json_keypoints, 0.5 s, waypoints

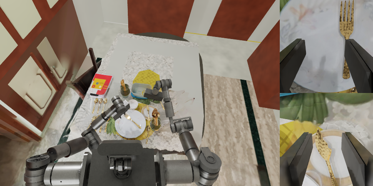R 612 -198 115, 17 6 -98, -25 -96 -10, 26. L 457 45 132, 9 -8 -99, 66 -74 12, 35. Camera -110 -49 1316, 55 -4 -83, -2 -100 3
{"right": {"points": [591.7, -205.4, 233.1, 618.1, -176.1, 117.5, 606.8, -220.3, 112.8]}, "left": {"points": [446.3, 54.2, 250.9, 475.5, 25.0, 135.0, 439.2, 65.3, 128.5]}}

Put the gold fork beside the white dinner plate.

{"right": {"points": [590.8, -203.1, 232.6, 617.0, -173.1, 117.1, 605.5, -217.6, 112.1]}, "left": {"points": [447.5, -28.6, 236.3, 479.1, -51.0, 120.2, 443.7, -18.8, 114.3]}}
